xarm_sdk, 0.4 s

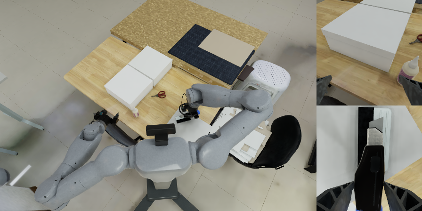R 324 -212 155, 0 -2 -100, 97 23 0, 35. L 358 297 178, 78 -23 -58, -28 -96 1, 83. Camera -182 18 1267, 47 -2 -89, -7 -100 -2
right.set_servo_cartesian([323.9, -212.4, 154.9, -179.9, 1.2, 103.2])
right.set_gripper_position(361)
left.set_servo_cartesian([358.4, 296.6, 178.4, 179.4, -54.7, -15.6])
left.set_gripper_position(850)

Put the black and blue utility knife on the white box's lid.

right.set_servo_cartesian([259.0, -237.8, 132.4, -180.0, 0.2, 93.9])
right.set_gripper_position(0)
